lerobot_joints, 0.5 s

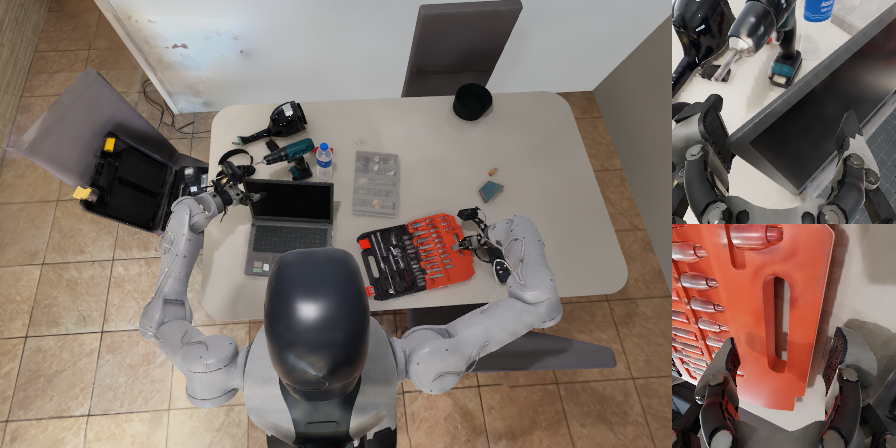R joints 33 -25 -74 -64 31 -38 46, 359 -522 22, 7 35 -93, 22 -92 -33, 79. L joints 50 -46 -65 -80 35 -39 -31, 575 224 187, 59 -69 -41, -76 -65 0, 91. Camera 55 -39 1241, 32 -1 -95, -5 -100 -1
{"right_j1.pos": 32.7, "right_j2.pos": -24.8, "right_j3.pos": -74.3, "right_j4.pos": -63.7, "right_j5.pos": 31.3, "right_j6.pos": -38.2, "right_j7.pos": 45.6, "right_grip.pos": 66, "left_j1.pos": 50.0, "left_j2.pos": -46.4, "left_j3.pos": -65.0, "left_j4.pos": -80.4, "left_j5.pos": 35.4, "left_j6.pos": -39.1, "left_j7.pos": -30.7, "left_grip.pos": 75}

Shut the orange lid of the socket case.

{"right_j1.pos": 35.6, "right_j2.pos": -23.7, "right_j3.pos": -75.3, "right_j4.pos": -68.0, "right_j5.pos": 29.9, "right_j6.pos": -34.9, "right_j7.pos": 45.6, "right_grip.pos": 66, "left_j1.pos": 55.6, "left_j2.pos": -40.8, "left_j3.pos": -67.0, "left_j4.pos": -90.5, "left_j5.pos": 30.9, "left_j6.pos": -35.4, "left_j7.pos": -33.3, "left_grip.pos": 75}
